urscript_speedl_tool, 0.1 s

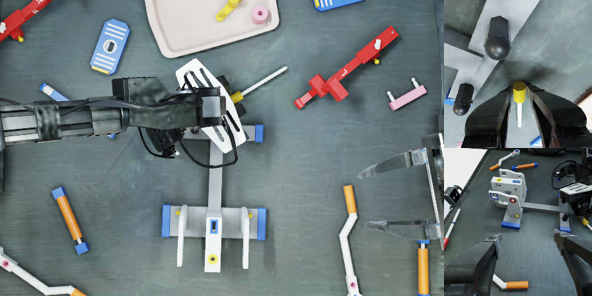R 217 685 -49, -91 38 -16, -17 1 99, 59. L 29 856 112, 25 95 17, -53 -1 85, 14. Camera 871, 2 100 3, 100 -2 0

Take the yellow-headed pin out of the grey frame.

speedl(in_tool([0.000, 0.000, 0.000, 0.00, 0.00, 0.00]), a=5) # right
rq_move(0) # right
speedl(in_tool([0.000, 0.000, 0.000, 0.00, 0.00, 0.00]), a=5) # left
rq_move(140) # left
